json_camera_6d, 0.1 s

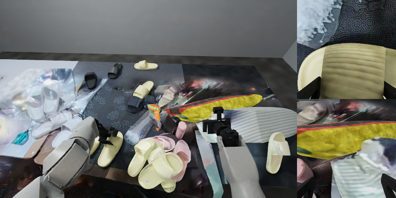R 355 122 814, 9 -21 97, 99 -8 -11, 89. L -241 278 1005, 47 62 63, -21 77 -60, 67. Base. Camera 989, -1 -66 -75
{"right": {"position": [0.355, 0.122, 0.814], "rotation": [-0.103, -0.973, -0.205, 0.991, -0.083, -0.107], "gripper": 0.089}, "left": {"position": [-0.241, 0.278, 1.005], "rotation": [0.856, -0.145, -0.496, -0.215, 0.773, -0.597], "gripper": 0.067}, "base": [0.000, 0.000, 0.000]}

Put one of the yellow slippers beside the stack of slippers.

{"right": {"position": [0.355, 0.122, 0.814], "rotation": [-0.103, -0.973, -0.204, 0.991, -0.082, -0.106], "gripper": 0.089}, "left": {"position": [-0.235, 0.273, 1.001], "rotation": [0.858, -0.149, -0.491, -0.211, 0.769, -0.603], "gripper": 0.055}, "base": [0.000, 0.000, 0.000]}
